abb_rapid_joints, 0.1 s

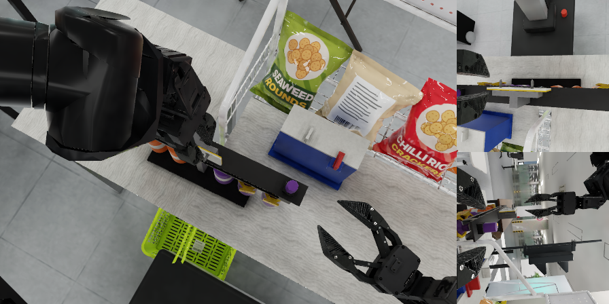R joints -5 -56 37 -99 -54 -25 49, 371 -91 225, 24 96 11, 97 -23 -7, 59. L joints 25 140 40 -126 -96 -45 38, 359 152 301, 0 -20 -98, 100 3 -1, 24. Camera 208 27 975, 23 12 -96, 46 -89 0
T_ROB_R: MoveAbsJ [-4.6,-55.6,36.9,-99.5,-53.9,-25.1,49.1], vmax, fine, tool0;
T_ROB_R: g_MoveTo 58.9;
T_ROB_L: MoveAbsJ [25.0,140.1,40.0,-126.2,-96.4,-44.8,37.6], vmax, fine, tool0;
T_ROB_L: g_MoveTo 24.1;

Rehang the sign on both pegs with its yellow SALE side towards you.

T_ROB_R: MoveAbsJ [3.0,-62.2,35.1,-106.1,-53.3,-27.9,40.8], vmax, fine, tool0;
T_ROB_R: g_MoveTo 59.8;
T_ROB_L: MoveAbsJ [28.6,141.2,41.5,-125.4,-95.2,-42.8,34.0], vmax, fine, tool0;
T_ROB_L: g_MoveTo 25.2;
